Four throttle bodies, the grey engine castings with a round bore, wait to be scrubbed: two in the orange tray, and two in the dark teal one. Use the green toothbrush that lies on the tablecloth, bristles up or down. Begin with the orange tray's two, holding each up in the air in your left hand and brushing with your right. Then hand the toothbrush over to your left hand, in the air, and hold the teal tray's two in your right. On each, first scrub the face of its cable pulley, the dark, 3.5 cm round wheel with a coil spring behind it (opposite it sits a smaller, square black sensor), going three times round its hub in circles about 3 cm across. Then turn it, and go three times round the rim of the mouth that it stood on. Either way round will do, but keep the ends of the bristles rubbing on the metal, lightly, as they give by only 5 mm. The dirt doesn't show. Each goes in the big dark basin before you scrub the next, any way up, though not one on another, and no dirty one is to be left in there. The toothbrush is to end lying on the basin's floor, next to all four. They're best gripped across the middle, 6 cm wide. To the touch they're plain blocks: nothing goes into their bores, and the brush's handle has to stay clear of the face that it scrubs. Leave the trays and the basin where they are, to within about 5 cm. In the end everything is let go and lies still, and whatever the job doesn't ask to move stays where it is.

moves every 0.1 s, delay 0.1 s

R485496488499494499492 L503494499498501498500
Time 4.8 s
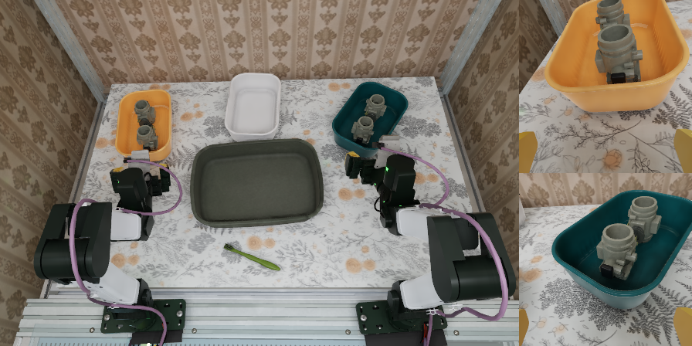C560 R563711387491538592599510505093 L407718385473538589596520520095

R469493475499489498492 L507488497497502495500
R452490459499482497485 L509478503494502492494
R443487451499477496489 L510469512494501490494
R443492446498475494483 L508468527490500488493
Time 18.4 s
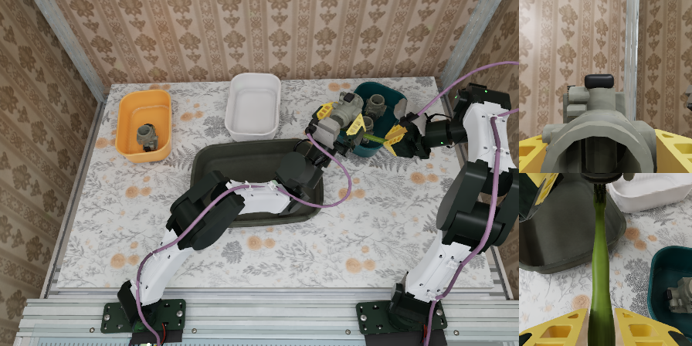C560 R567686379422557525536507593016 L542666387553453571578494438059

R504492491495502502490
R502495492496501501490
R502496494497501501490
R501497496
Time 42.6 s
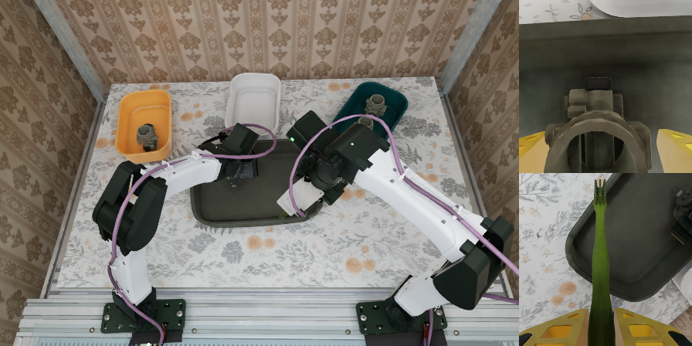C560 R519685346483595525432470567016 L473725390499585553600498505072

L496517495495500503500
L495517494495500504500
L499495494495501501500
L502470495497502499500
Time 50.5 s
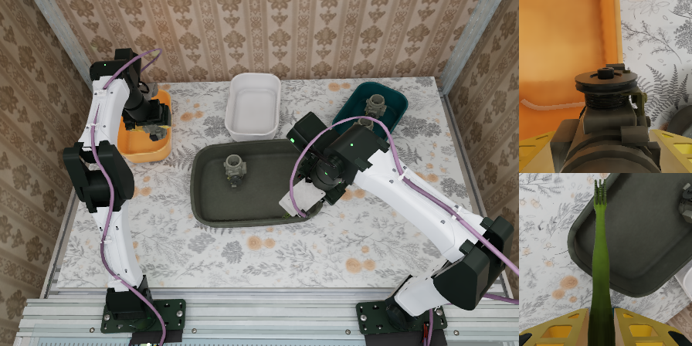C560 R522685347487595528430471566016 L422702407510598517599489503059

R508480501513498499490 L569456451502506481490
R507480501513498499490 L568458450503505481490
R508481502513498499490 L568458451505505480490
R508481503513498499490 L569458453507506480490
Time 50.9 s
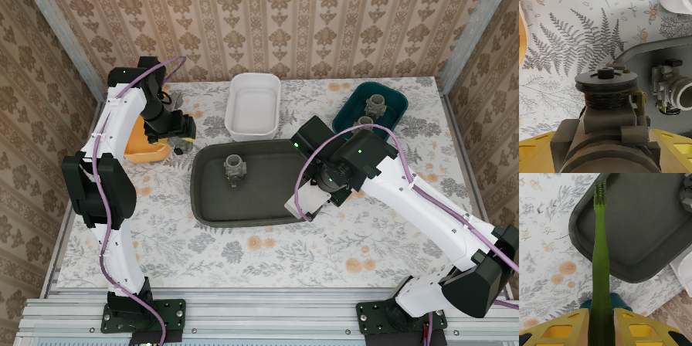C560 R525682346490593536428468562016 L443699390524597508597476498059

R509481504513498499490 L569458454508506478490
R508480505514499499490 L569459455509506477490
R508480506515498498490 L568462453508507476490
R509480506515498498490 L567464452507508476490
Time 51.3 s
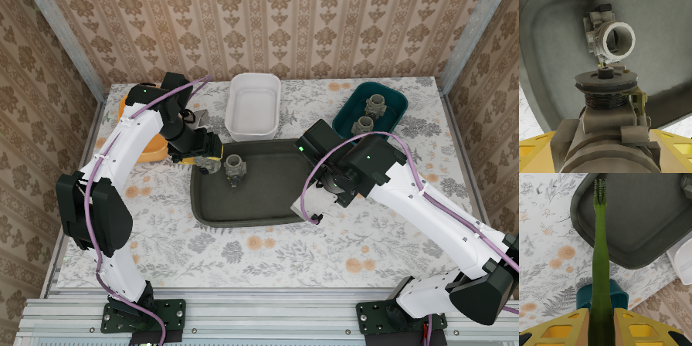C560 R528680346494590544425467558016 L462695372537593505593464491059

R509479507515498498490 L567466453506509475490
R510478507515498499490 L567468453506510474490
R508477505515498499490 L569473454504512474490
R507476504515498499490 L571475455503513474490
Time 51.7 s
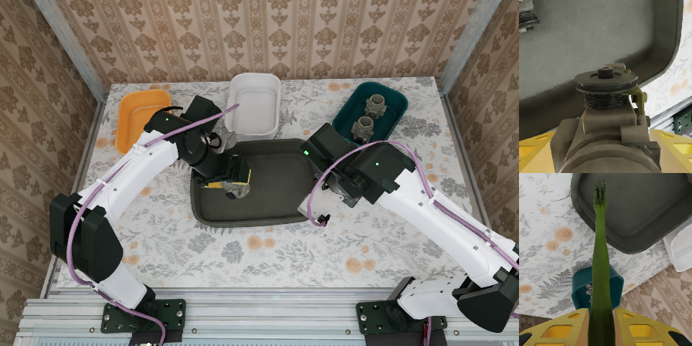C560 R532677347497586551422466553016 L481695354549587498586452482059

R504476502514497500490 L573479458502515474490
R503476501513497501490 L574482460502516475490
R499480498511497501490 L568482465502515476490
R495483496509497501490 L563484470502514477490
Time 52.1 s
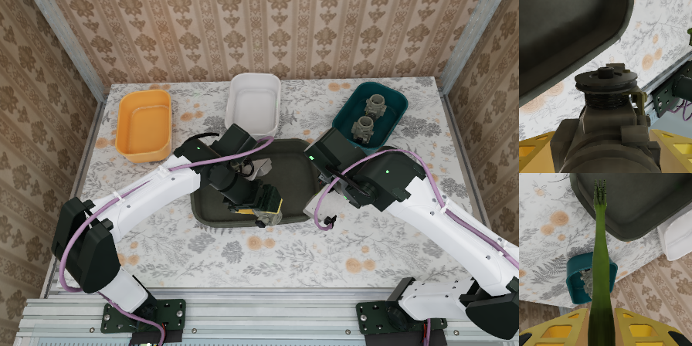C560 R533673347497582558420464547016 L500699339557581486576442471059

R491489494506498500490 L549485482501510481490
R490494493504499500490 L537485490501507484490
R492497494503501499490 L526480497502504485490
R493499495502503499490 L520476500502503485490
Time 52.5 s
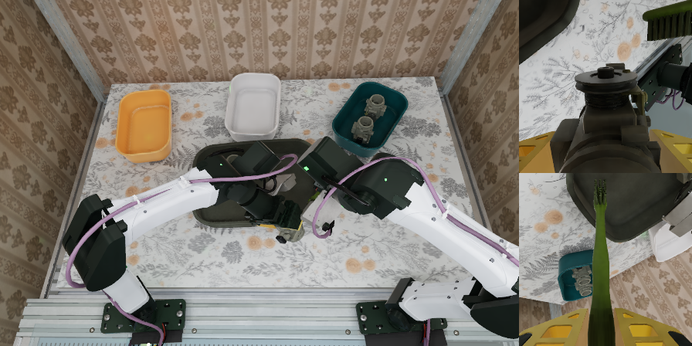C560 R529673344496580559416465542016 L509702334561577482570437467059

R497498498502504500490 L516476500502504486490
R499495500502504501490 L515476499502504487490
R501492501503504502490 L514476499502504488490
R501492501503503503490 L514476499502504488490
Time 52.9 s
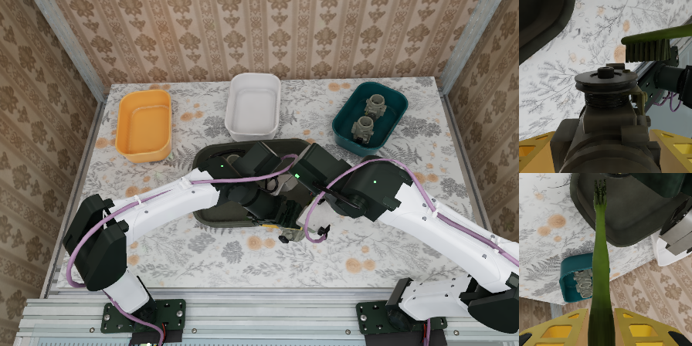C560 R528675343499581558416468543016 L510701334563576482569435467059

R500491501503502503490 L513478499502504489490
R500491502503502503490 L510480500502503490490
R500491502503502503490 L507483501502502493490
R499492501503501503490 L505486501502501495490
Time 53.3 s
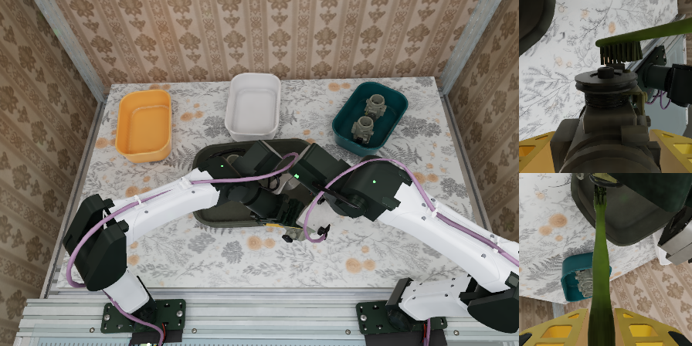C560 R529674343499581559417467544016 L513699333567571480564431466059

R499493501502501502490 L502489501502500497490
R499494500 L501490502503500498490
R500495500 L501490502502500498490
L501492502
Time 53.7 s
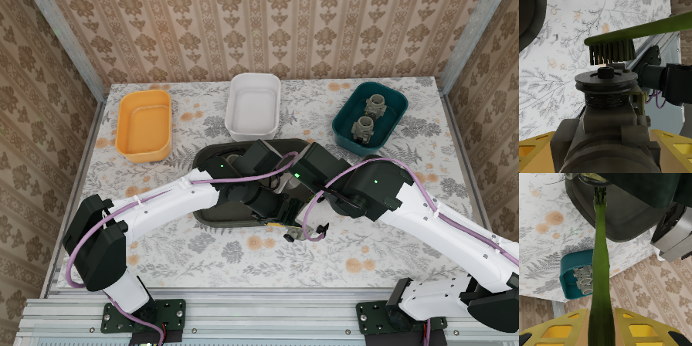C560 R528672343498580561418465544016 L513697333568570480562430465059

L500495501
hold
L499502500
L499502500
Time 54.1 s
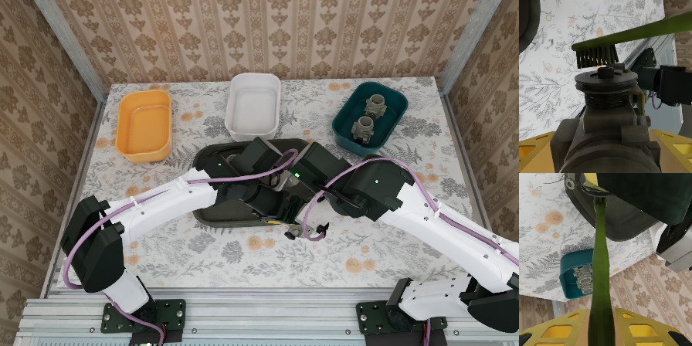C560 R528673343499580560417465544016 L514696334569570481561429464059

L499502500
L499502500
L499502500
L499502500
L499502500
L499502500
L499502500
L499502500
hold
R497502498500500499490
R494505496500500497490 L499502500
R493506495500500495490 L499502499
R494508496499501495490
R495508499498501496490
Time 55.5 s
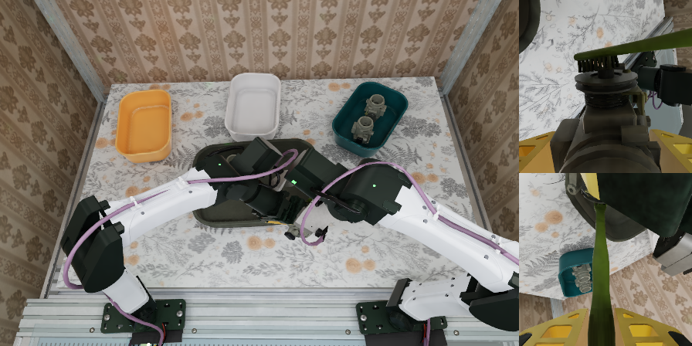C560 R527672342500578562416466543016 L513696333569570481561430464059

R497508500498501497490
R497507500498501498490
R496507500498501498490
R496507500498500498490
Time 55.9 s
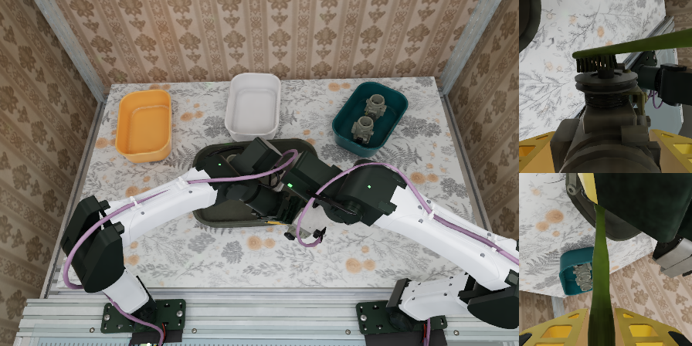C560 R527673342501578562416466543016 L513696333569570480562430464059

R496507501498500498490
R497506500
R498504500
R499502499
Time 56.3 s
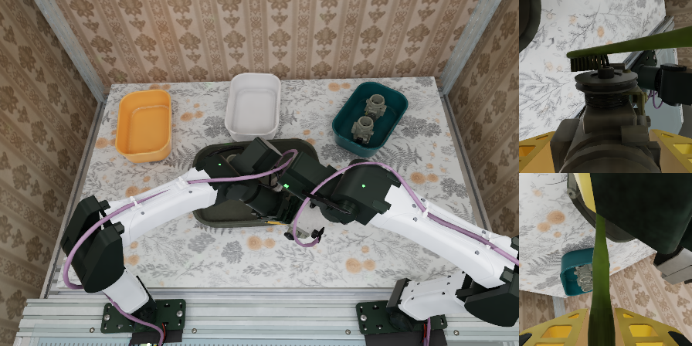C560 R526674342502579561416468544016 L513696333569570480562430464059

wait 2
R493492502503500506490
R487483506506500513490
R492479503507500513490
R497475501508499514490
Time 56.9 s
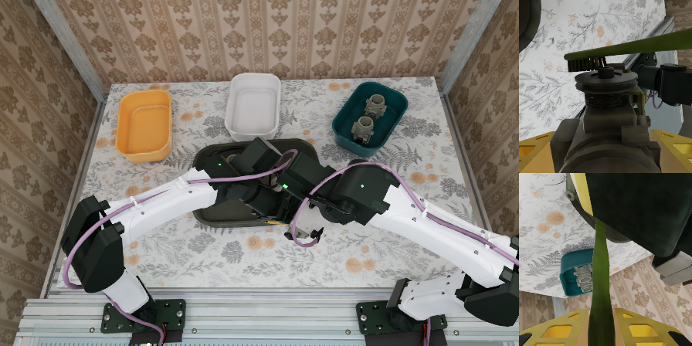C560 R525673342500578563417465543016 L513696333569570480562430464059

R507475495506499512490
R514477491505499509490
R516484490502499505490
R516490489
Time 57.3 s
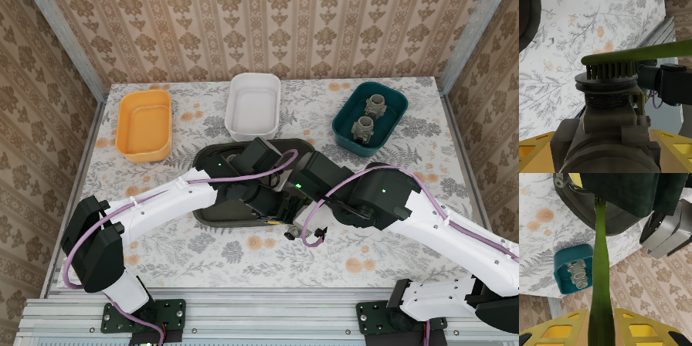C560 R528668340494575566420457542016 L513696333569570480562430464059

R511501492497499496490
R507510495495499492490
R500514499495499492490
R495516502495499492490
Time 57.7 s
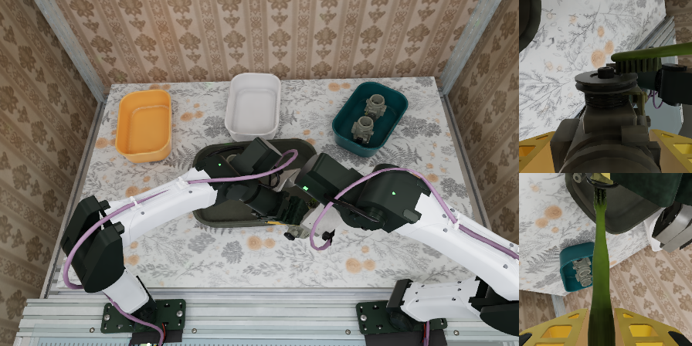C560 R530669339498577563418463543016 L513696333569570480562430465059

R488514506497499495490
R483512508499499499490
R481506509501499502490
R480501510502499505490
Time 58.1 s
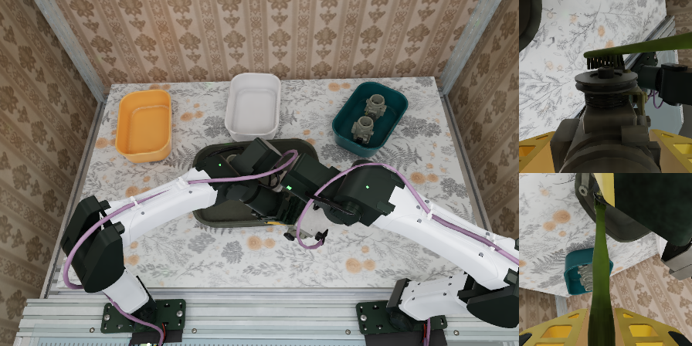C560 R527674341503580561415470544016 L513696333568570480562430465059

R484491508505500510490
R489481506507500514490
R495476502508500515490
R501473499508500514490
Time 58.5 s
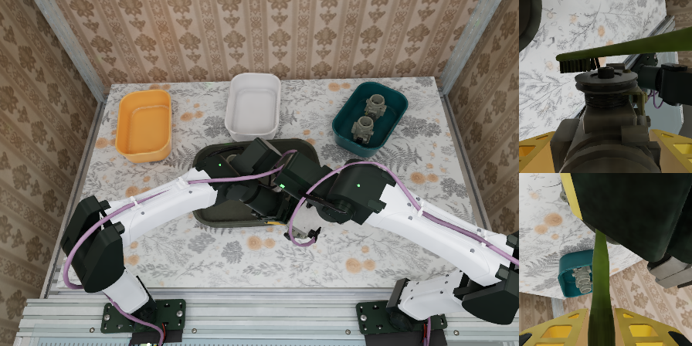C560 R524673342500578562417465543016 L513696333569570480562430465059

R509476494506500511490
R514480491504499508490
R516485490502499504490
R518490489
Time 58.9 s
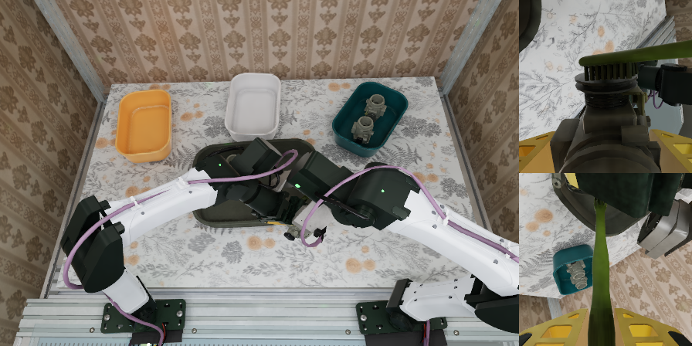C560 R528668340494575566420457542016 L513696333569570480562430464059

R513501492497499496490
R508510495495499492490
R501515499494499491490
R495517502494499491490
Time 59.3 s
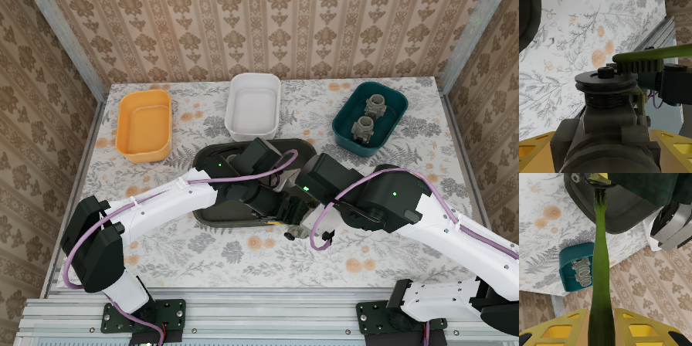C560 R530669339498577564418463543016 L513696333569570480562430464059

R488514506497499495490
R483511509
R482505509501499503490
R480501510503499506490
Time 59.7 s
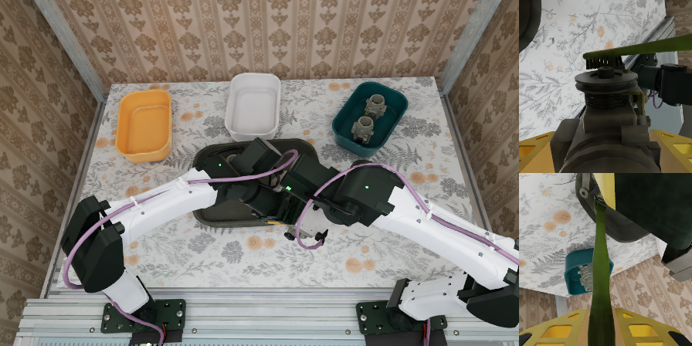C560 R527674341504580560415471544016 L513696333569570480562430464059

R484489508505499511490
R488481505507499514490
R495478502507499514490
R500475498507499513490
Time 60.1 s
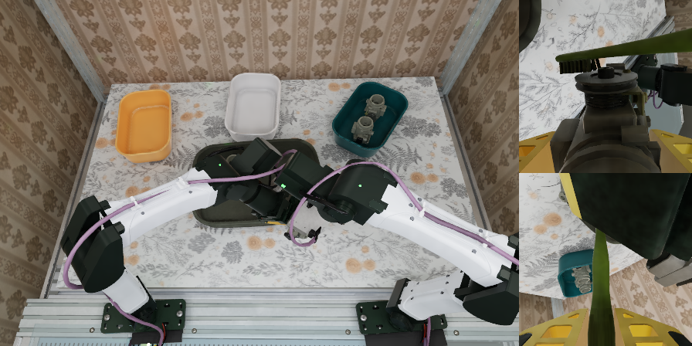C560 R524673342499578563417465543016 L513696333569570480562430464059

R509476494506499511490
R514480491504499507490
R516486490502499504490
R518491489500499501490
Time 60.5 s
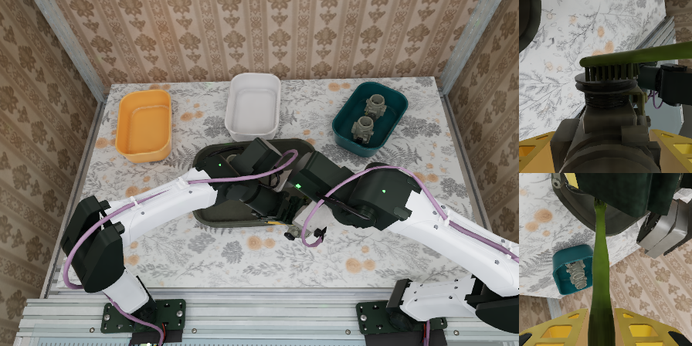C560 R528668340494575566420457542016 L513696333569570480562430464059

R513502492497499496490
R508510494495499492490
R501514498495499491490
R495517502495499491490
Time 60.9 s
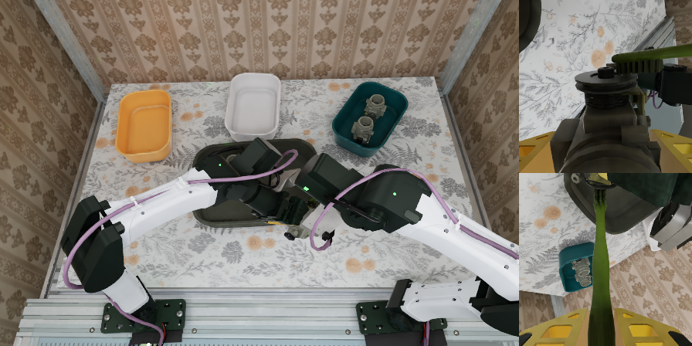C560 R530669339498577564418463543016 L513696333569570480562430464059

R487515506497499495490
R482512509
R481506509501499502490
R479501510502499506490
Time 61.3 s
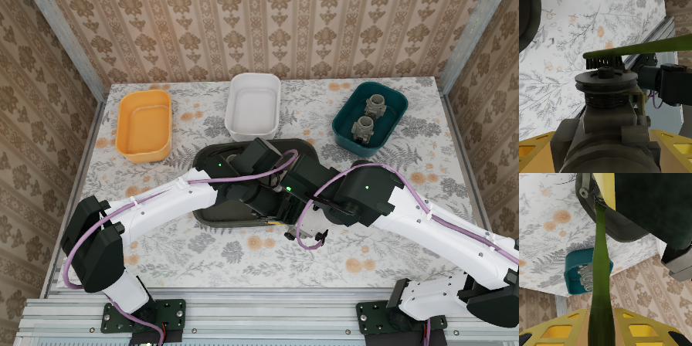C560 R526675341504580560415471544016 L513696333569570480562430464059

R484489507505499511490
R489480505507499515490
R495476502508499515490
R501474498507499514490
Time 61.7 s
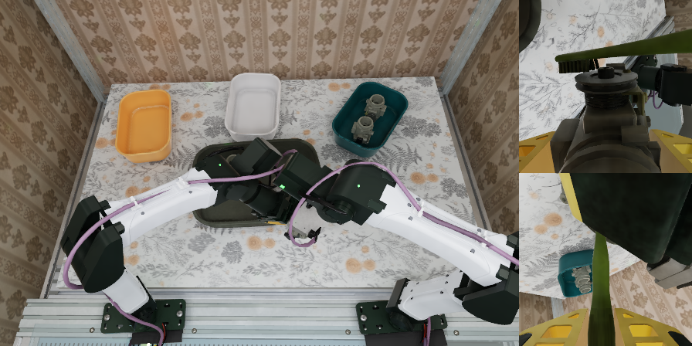C560 R524673342499578563417465543016 L513696333569570480562430464059

R509477494505499511490
R514482491503499507490
R516487490502499504490
R517491489500499501490
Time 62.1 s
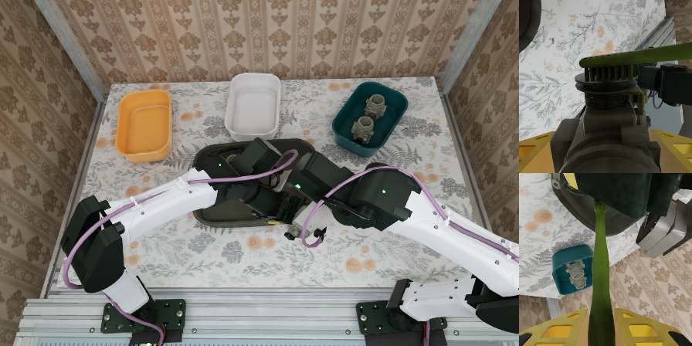C560 R527668340494575566420457541016 L513696333569570480562430464059

R510504502496498501490 L497499501500499501490
R503516516493497501490 L493499502
R501527527488499505490 L482498506500496504490
R498535532484501508490 L471496508499494507490
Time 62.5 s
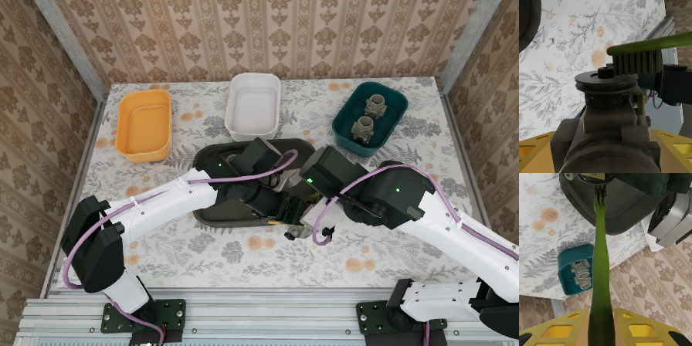C560 R531670343494579561421458546016 L513696334569570481562430464059

R491539529478502514490 L458495510497491512490
R485539523474503519490 L450495510496489517490
R479537513471503522490 L452494508495489521490
R474533505469503523490 L457489508496489523490
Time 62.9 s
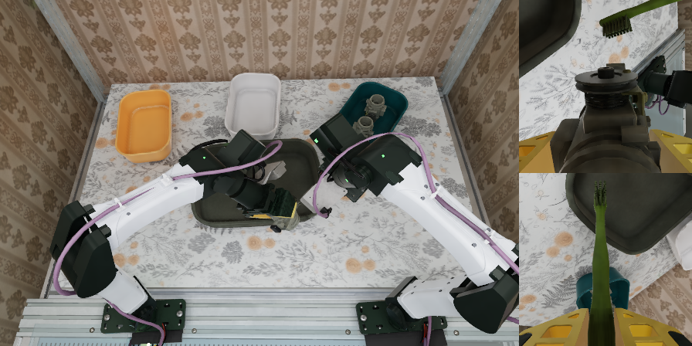C560 R531684352489593535432467566016 L500693339561578488574438475059

R471526499469504524490 L463484509497489522490
R471521494468505525490 L464486509497489522490
R475519490466506525490 L466493510496487522490
R477519487465507524490 L468500511496486523490
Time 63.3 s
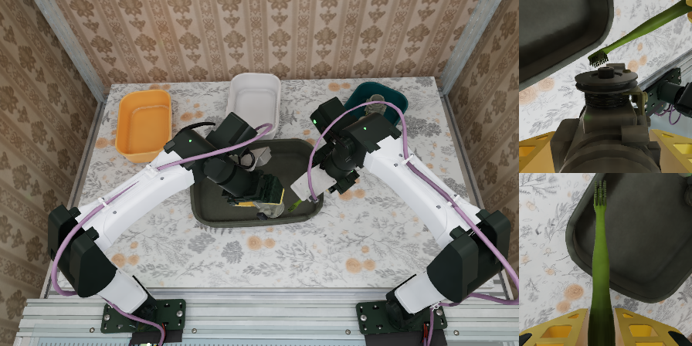C560 R525692353473596510442475577016 L494685343553585497582447479059

R477520489465508525490 L473508513495486522490
R476519492465508526490 L477513514494486522490
R474520497466510527490 L483517515494487522490
R473521501466511528490 L488520514494487522490
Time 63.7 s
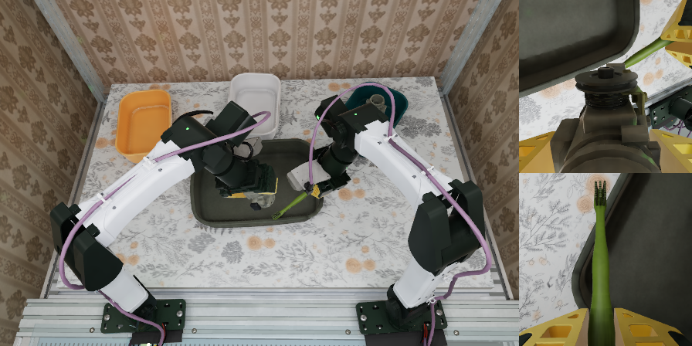C560 R519701353454587483452493588016 L491684348542591502591459489059

R477516502469512525490 L491522511494489520490
R482510505473513522490 L491522508494490519490
R492498505479512516490 L491519501494493516490
R499489504483512512490 L491515498495495514490
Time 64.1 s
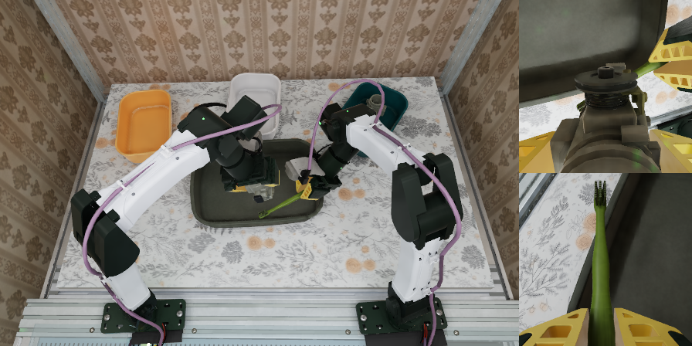C560 R515708354438571467463511592016 L492688353532595504595469498059

R503484503487510508490 L489511496495497512490
R505482500488508506490 L489510496495498511490
R504487497490505505490 L489510496495498510490
R503491495491504504490 L489511495495498510490
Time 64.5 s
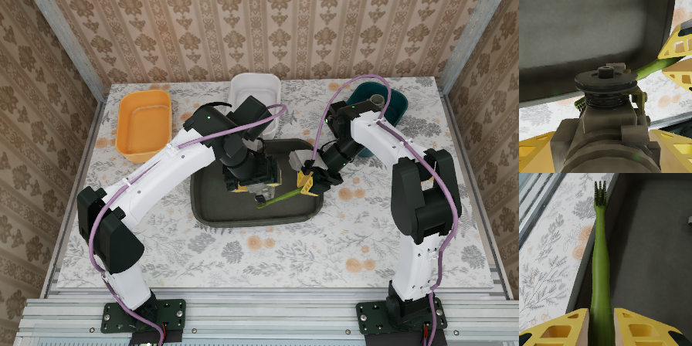C560 R515705357433567468468514594016 L492688354530595504595470500059

R502494495492503504490 L489511495495499510490
R501495496492503503490 L490509495496499509490
R501495496493503503490 L491506494497500507490
R501495497493503504490 L493502495498500504490
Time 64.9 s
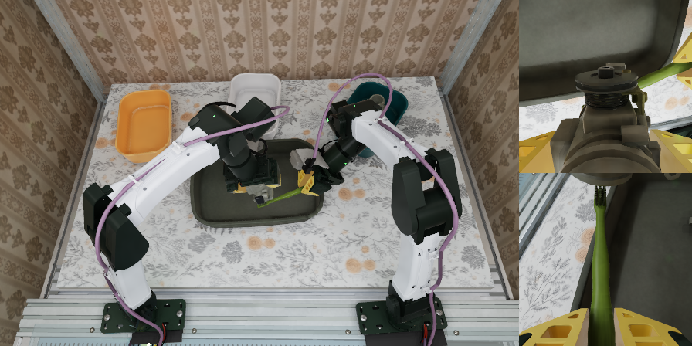C560 R516704356433566466469516594016 L490691353524597502597476501059

R501496497495502503490 L495500496
R501497498496501502490 L498500498
R500498498
hold
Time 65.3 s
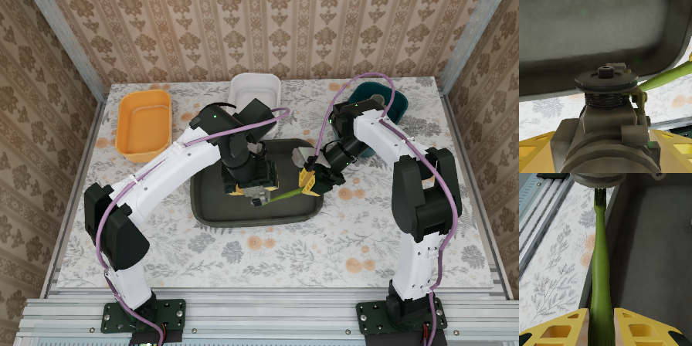C560 R516703355431563464471521593016 L489691352522598501598478502059

hold
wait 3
R504497501500501500490
R508494502498502499490
R511490502496504498490
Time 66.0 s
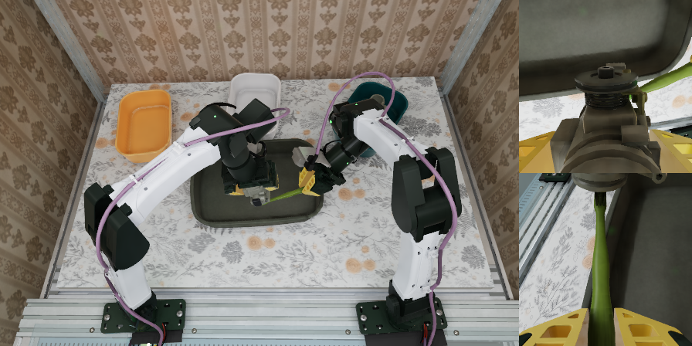C560 R517702356430562465472522593016 L489691352522598501598478502059

R512488501495504498490
R510491498495503498490
R508493496495502498490
R505496496496501498490
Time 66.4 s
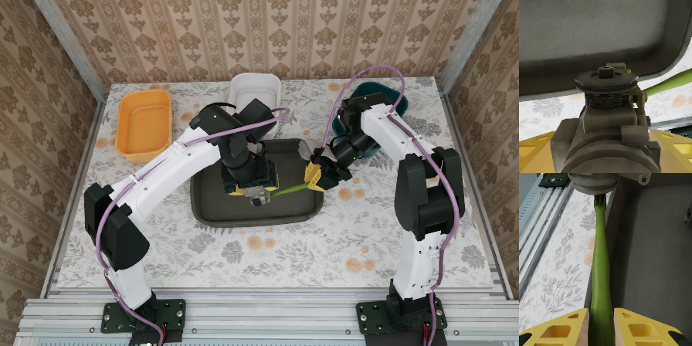C560 R520699357429562465476525594016 L489691352522598501598478502059

R503497497
R502498498
R501499498
R501499498
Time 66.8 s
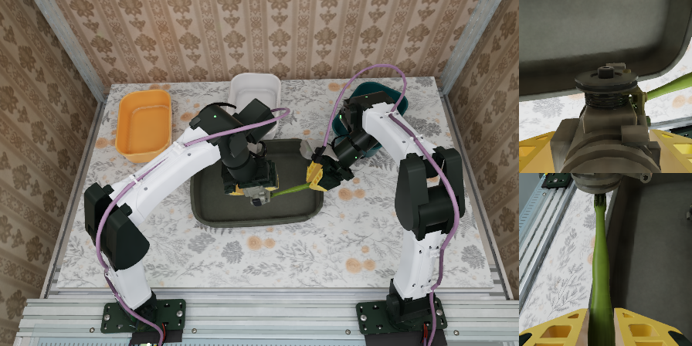C560 R520699356430562464476527593016 L489691352522598501598478502059

hold
hold
hold
hold
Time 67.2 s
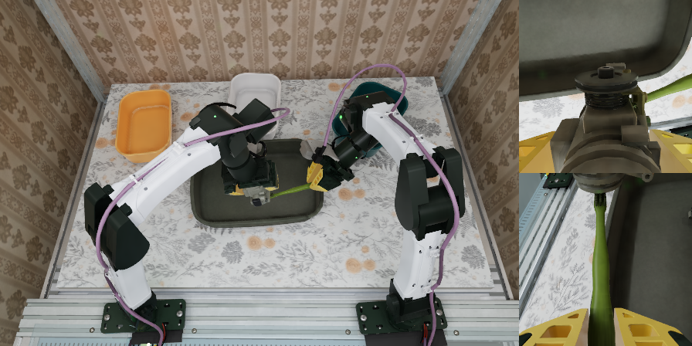C560 R520699356430562464476528593016 L489691352522598501598478502059

hold
R497498491497498499490
R493497483493496498490
R484500488500493500490
R475504496508491503490
